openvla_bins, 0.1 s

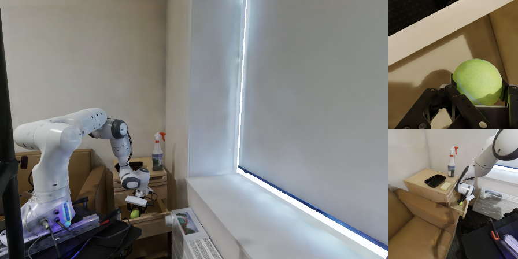R -410 597 1341, -23 96 18, -97 -24 4, 59. Camera 531, 2 -99 -12

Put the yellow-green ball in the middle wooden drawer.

128 135 129 128 128 128 53
